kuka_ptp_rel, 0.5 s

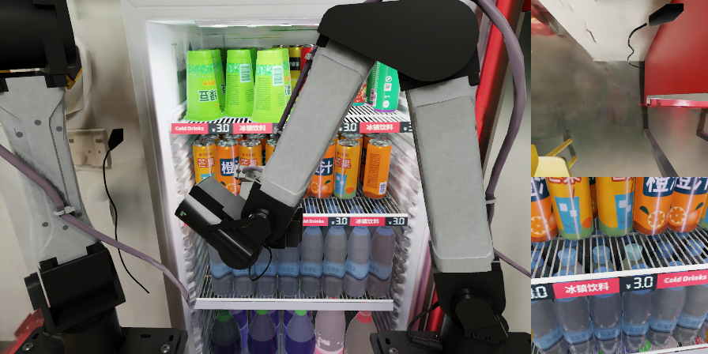R joints 72 107 41 11 73 53, 251 26 65, 96 -14 -25, -14 -99 2, 93. L joints 41 89 110 -87 17 37, 270 402 308, 48 4 -87, 3 -100 -3, 94. Camera -310 2 371, 93 3 -38, 3 -100 -1

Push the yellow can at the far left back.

END
